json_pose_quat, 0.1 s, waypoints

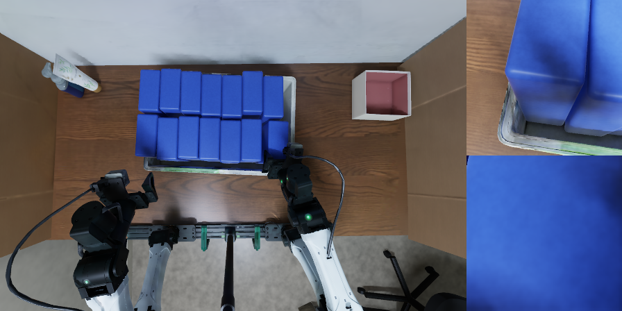R 332 -165 203, 72 17 -67, 1 -97 -24, 78. L 255 281 299, 73 8 -68, 10 -99 -1, 93. Camera 289 -12 867, 6 0 -100, -1 -100 0
{"right": {"position": [0.332, -0.165, 0.203], "rotation": [0.112, -0.913, 0.040, -0.390], "gripper": 0.078}, "left": {"position": [0.255, 0.281, 0.299], "rotation": [0.023, -0.915, -0.046, -0.400], "gripper": 0.093}}

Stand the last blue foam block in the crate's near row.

{"right": {"position": [0.340, -0.175, 0.242], "rotation": [0.080, -0.905, 0.046, -0.415], "gripper": 0.077}, "left": {"rotation": [0.025, -0.916, -0.048, -0.397]}}
